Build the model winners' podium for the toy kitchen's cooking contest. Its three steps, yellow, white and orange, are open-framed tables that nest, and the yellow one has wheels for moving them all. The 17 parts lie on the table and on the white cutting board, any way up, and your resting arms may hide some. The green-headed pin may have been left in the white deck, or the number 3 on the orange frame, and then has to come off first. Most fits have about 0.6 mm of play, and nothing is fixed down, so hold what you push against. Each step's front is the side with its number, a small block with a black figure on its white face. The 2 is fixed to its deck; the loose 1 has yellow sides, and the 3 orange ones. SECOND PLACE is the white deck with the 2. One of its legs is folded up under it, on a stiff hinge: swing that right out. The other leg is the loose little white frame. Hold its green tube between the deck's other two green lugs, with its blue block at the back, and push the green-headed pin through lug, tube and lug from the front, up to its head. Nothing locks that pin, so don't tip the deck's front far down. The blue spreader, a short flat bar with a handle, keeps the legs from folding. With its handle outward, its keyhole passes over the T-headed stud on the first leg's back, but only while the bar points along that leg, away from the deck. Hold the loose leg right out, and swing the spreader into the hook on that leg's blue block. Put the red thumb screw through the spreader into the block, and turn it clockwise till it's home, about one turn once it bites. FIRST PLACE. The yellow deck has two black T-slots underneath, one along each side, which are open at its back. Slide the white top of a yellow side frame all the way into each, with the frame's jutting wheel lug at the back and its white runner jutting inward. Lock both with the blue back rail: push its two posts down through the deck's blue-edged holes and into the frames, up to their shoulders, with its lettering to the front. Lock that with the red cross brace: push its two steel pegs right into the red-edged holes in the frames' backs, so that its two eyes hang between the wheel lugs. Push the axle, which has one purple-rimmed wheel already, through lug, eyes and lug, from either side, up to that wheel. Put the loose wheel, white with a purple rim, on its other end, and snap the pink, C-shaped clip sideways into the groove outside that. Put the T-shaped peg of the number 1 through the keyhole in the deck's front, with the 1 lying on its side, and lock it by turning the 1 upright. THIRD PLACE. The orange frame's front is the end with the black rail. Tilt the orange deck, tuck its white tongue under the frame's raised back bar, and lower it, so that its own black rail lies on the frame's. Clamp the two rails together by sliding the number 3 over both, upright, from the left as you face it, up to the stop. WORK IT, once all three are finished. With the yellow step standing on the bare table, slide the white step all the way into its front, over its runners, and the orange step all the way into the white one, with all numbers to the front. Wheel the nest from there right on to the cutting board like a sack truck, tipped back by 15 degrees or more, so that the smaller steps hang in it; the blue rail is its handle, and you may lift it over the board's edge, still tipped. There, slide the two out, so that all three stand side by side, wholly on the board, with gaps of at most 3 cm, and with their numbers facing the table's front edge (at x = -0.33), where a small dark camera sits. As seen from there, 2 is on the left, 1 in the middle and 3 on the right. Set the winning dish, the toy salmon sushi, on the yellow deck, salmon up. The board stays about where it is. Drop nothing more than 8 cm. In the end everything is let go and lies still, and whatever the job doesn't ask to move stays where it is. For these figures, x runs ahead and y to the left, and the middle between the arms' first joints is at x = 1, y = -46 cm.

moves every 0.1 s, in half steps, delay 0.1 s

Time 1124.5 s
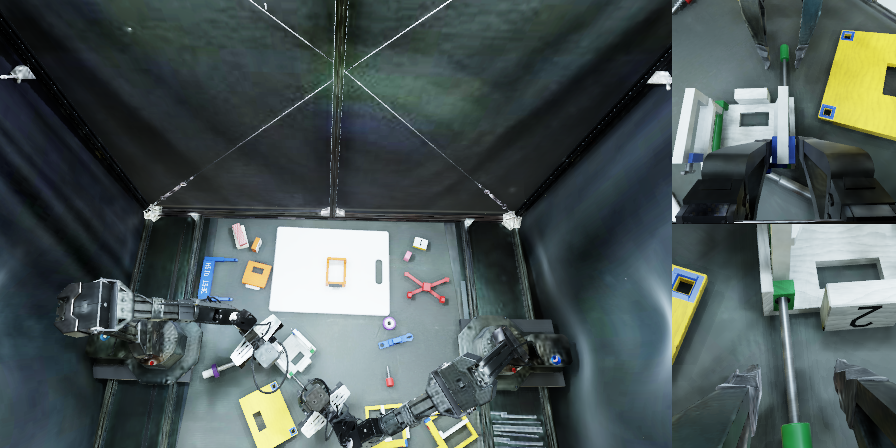C565 R483803274442556559572501570032 L466796291545581462570496572020

R545498451 L489498488
R543502460 L490498487
R533502472 L490500487
R522500479497498500500 L490500487
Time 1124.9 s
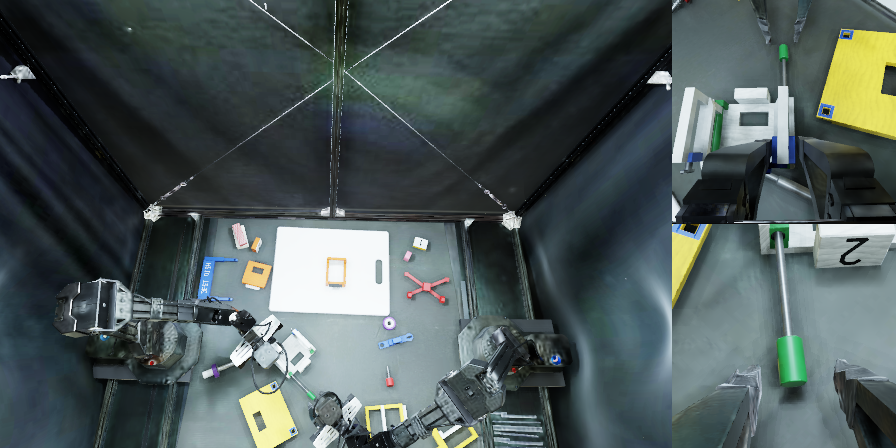C565 R490804267441556559571501570032 L466796291544581462570496572020

R513498484497498500474 L490500490
R506494489497500500474 L493500489
R504494488497500500486 L493500489
R505494491 L495498491
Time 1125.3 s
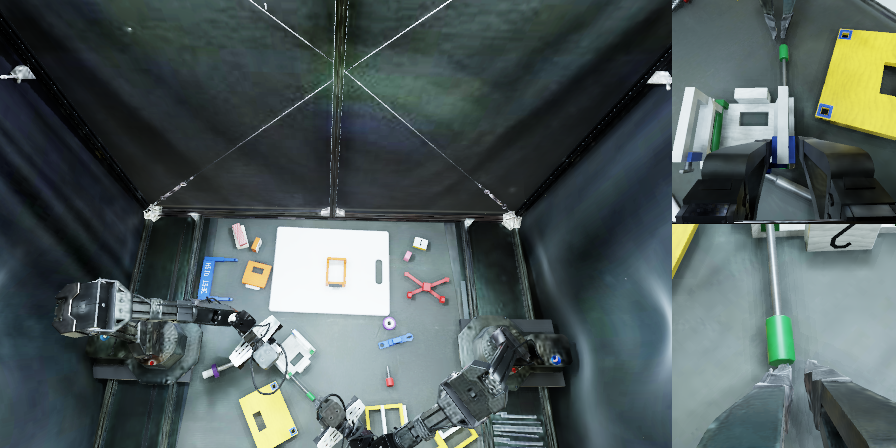C565 R492805266442556558571501570004 L466796291544581462570496571020

R503494490 L493500489
R500492490 L495500491
R502494488 L495500491
R502494491 L492500491
R502494488 L492500491
R502494488 L493498489
R502494488 L493498489
R502494488 L493498489
R502494491 L495500491
R503502490 L498498493
R503510490500498500500 L503498500498500499490
R503508490
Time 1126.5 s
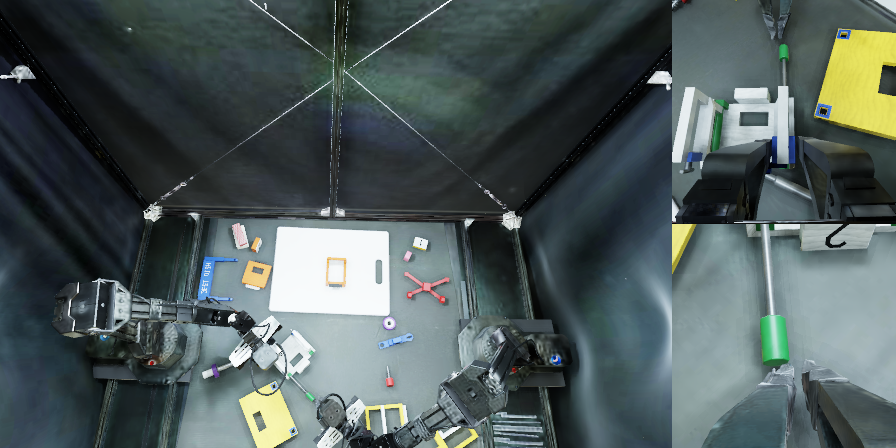C565 R492805267442556559571501570003 L465796290544581462570496571020

R502510491
R503510493
R503510493
R503508490
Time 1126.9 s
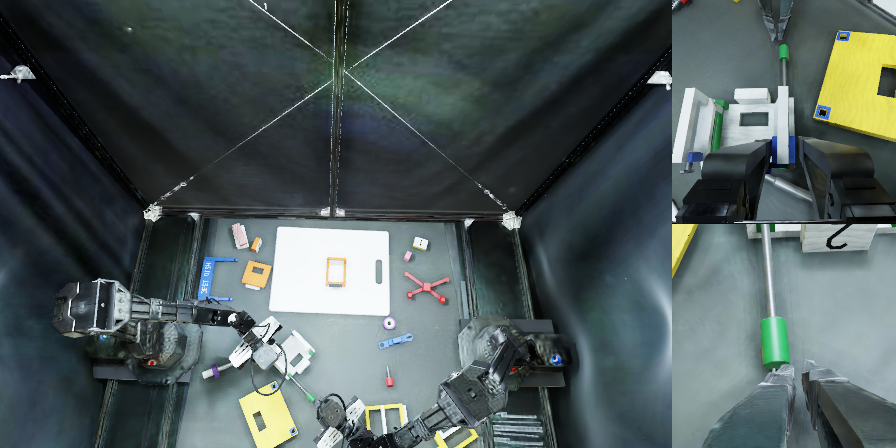C565 R492805266441556558571501570003 L465796290544581462570496571020

R503508493
R505508491
R505508491
R503508490
R505508491
R503508493
R505508491
R505508491
R503508493
R502506491
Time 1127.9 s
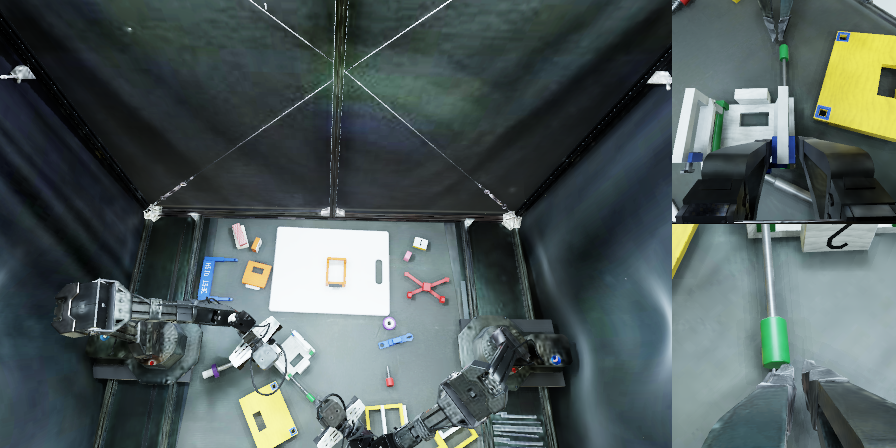C565 R492805266441556558571501570003 L466796290544581461570496571020

R502508494
R502504494
R501504496
R501504496
R501502496
R502504494
R501504496
R501504496
R501502496
R503504497
R501502496
R502502494
R496502486
R492502478
R484500487
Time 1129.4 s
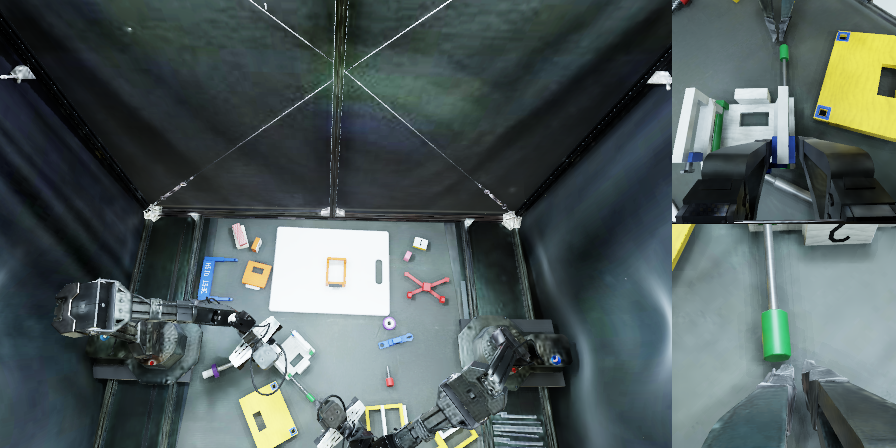C565 R492806266441556558571501570003 L466796290544581461570496571020

R480498502
R477500512
R475498518
R472498521
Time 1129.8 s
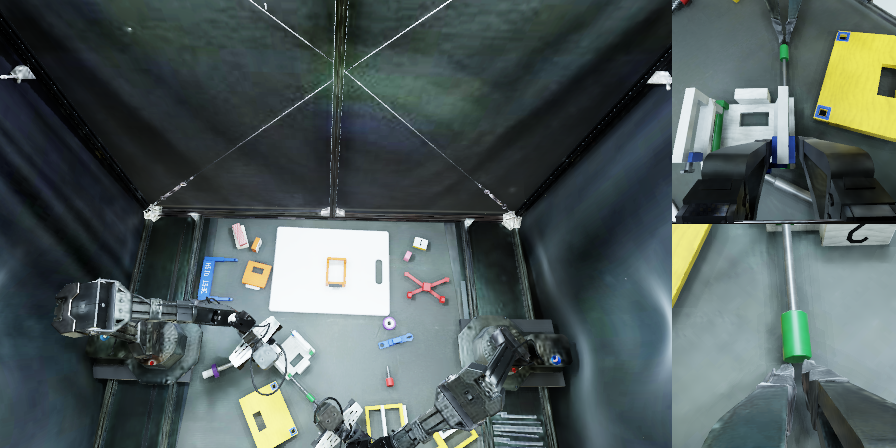C565 R490806265441557558570501571003 L466796290544581461570496571020

R474498523
R470498530
R469496539
R465494546
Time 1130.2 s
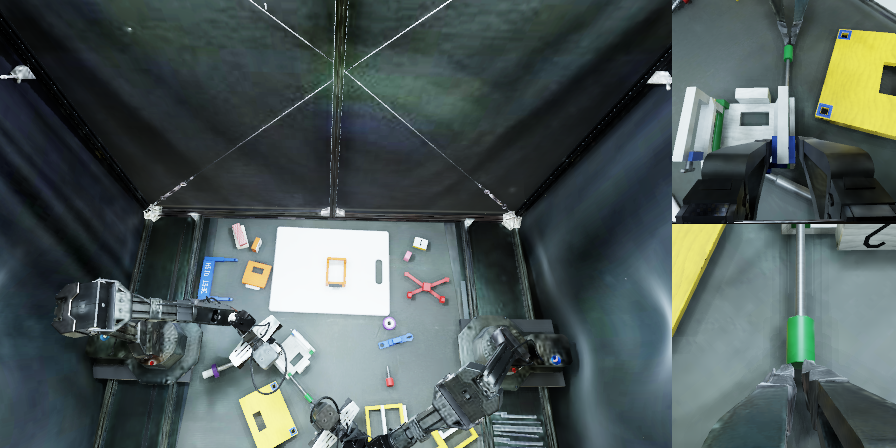C565 R488806264440557556569501573003 L465796291544581462570496571020

R464494554502506501500
R459492560500508503500
R457492568502510504500
R458490574502510504500
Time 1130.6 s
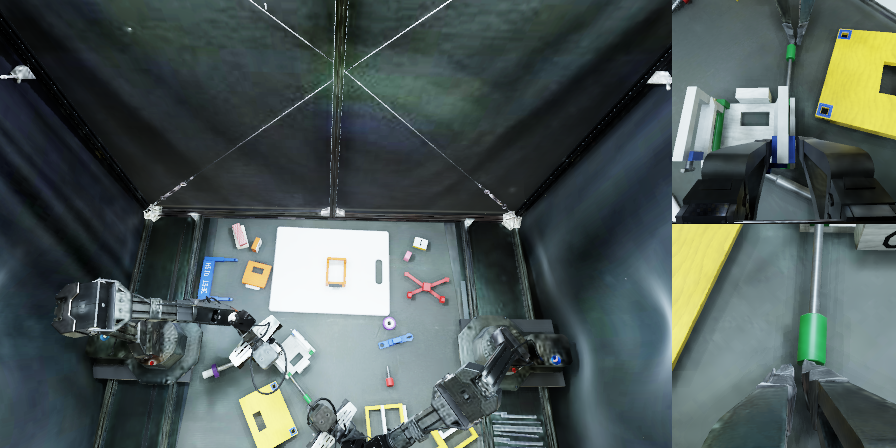C565 R486807263439558554567501574003 L465796291544581462570495571020

R456490580503512503500
R459488580503512503500 L501498496
R462488582502514504500
R469490580502514504500
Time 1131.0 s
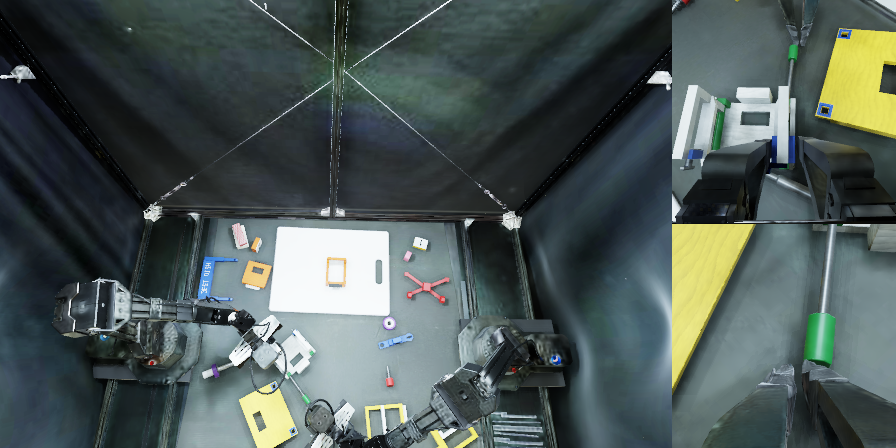C565 R485807262438558553565501576003 L465796291544581462570495571020

R474492579503514503500 L501500496
R474490579503514503500 L501500496
R474490579503514503500 L501500496
R474492577503514503500 L501500496
R474490577503514503500 L501500496
R474490579503514503500 L501500496
R474490579503514503500 L501500496
R474490579503514503500 L501500496
R475490578503514503500 L501500496
R474490579503514503500 L501500496
R474490579503514503500 L501500496
R474490579503514503500
R475492578503514503500 L501500496
R475492578503514503500 L499502494
R474490579503514503500 L501500496
R500500500500500500500 L501500496
L501500496
R498500506 L501500496
R498500509
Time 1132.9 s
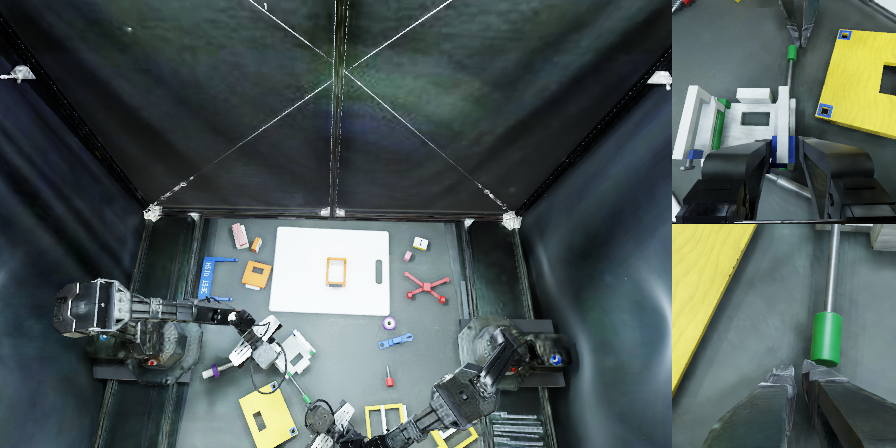C565 R485807262438558552565501576003 L466796291544581462570495571020

R497500510
R504500508
R507500503
R511488499
R510472490497502503500
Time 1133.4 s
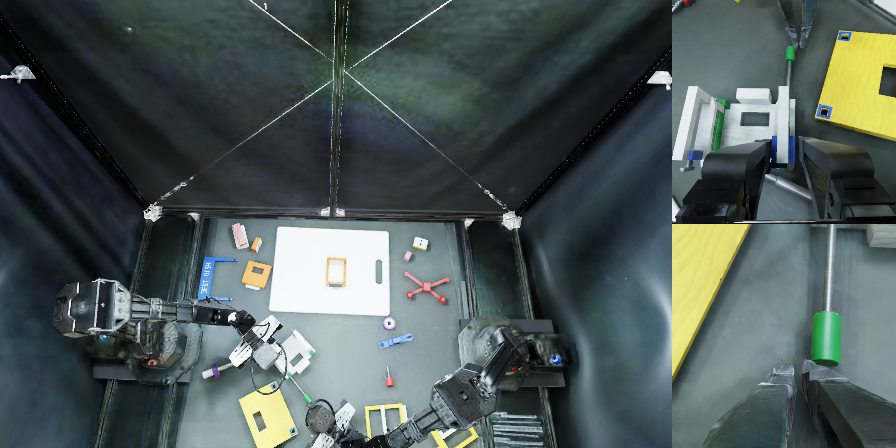C565 R485808262438558553565501576003 L466796291544581462570496571020

R512470494499504504500
R514476496499506504500
R516484503499508504500
R518486507499510504500
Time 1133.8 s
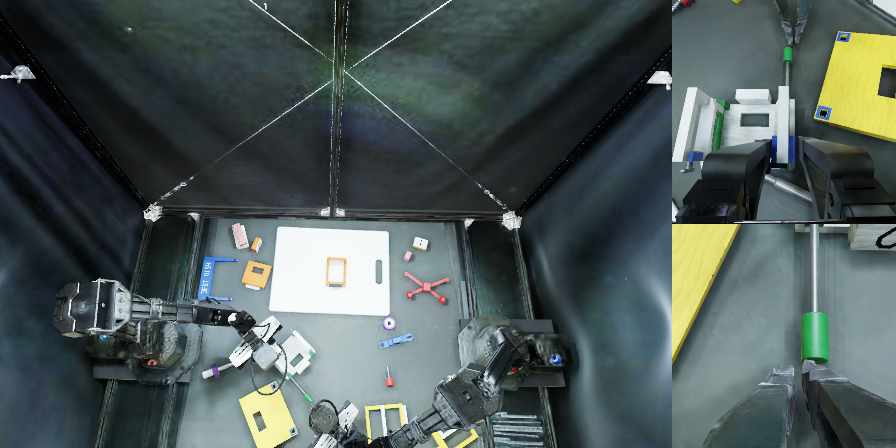C565 R488806262439557555568501574003 L466796290544581461570496571020

R515484507500508503500
R513486503500506503500
R507486498
R504488495
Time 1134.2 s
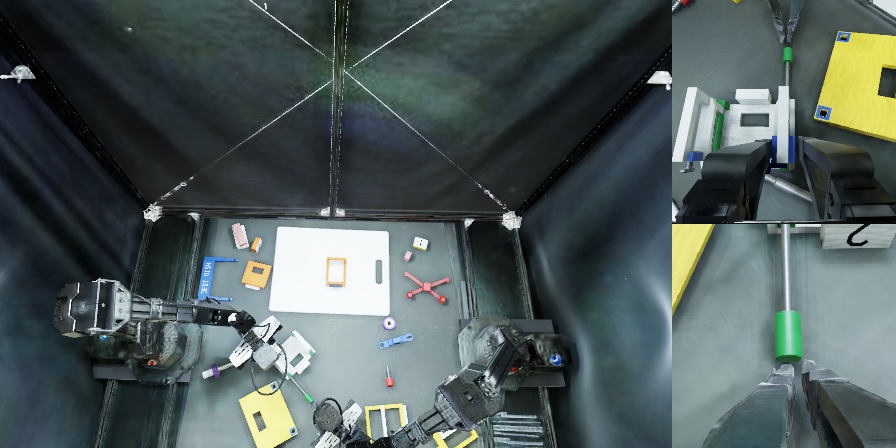C565 R490805264441556558571500571003 L466796290544581461570496571020

R501496496
R500504497498500499500
hold
R503504497
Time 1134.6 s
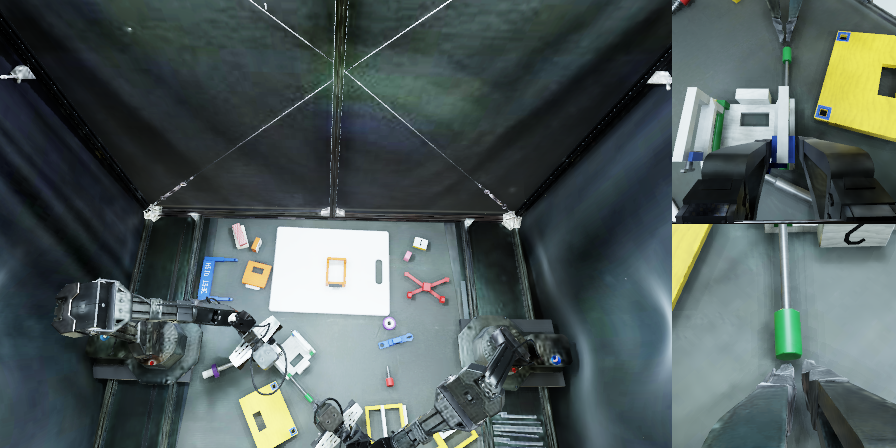C565 R490805264441556558571501570003 L466796290544581461570496571020

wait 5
R496490489494498498500
R491480480488498496500
R490478484482498491500
R486476491477500487500
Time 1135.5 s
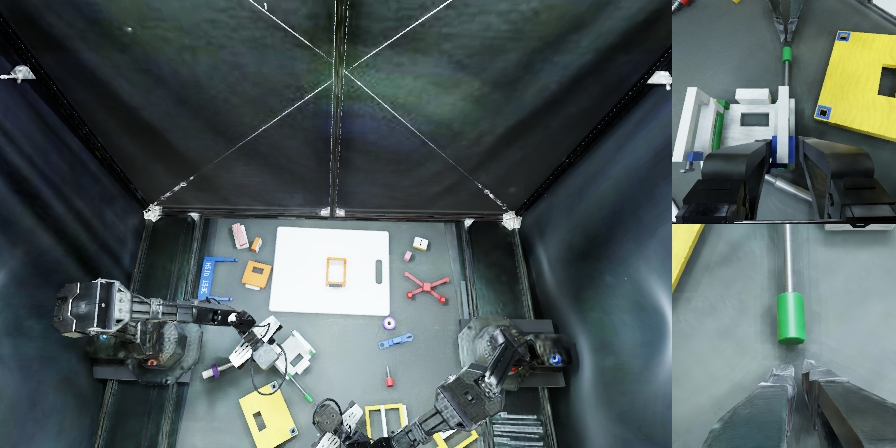C565 R491807262443561556570500571003 L466796290544581461570496571020

R487478500474502484500
R485478509474504484500
R485478506474504484500
R485476503474502484500
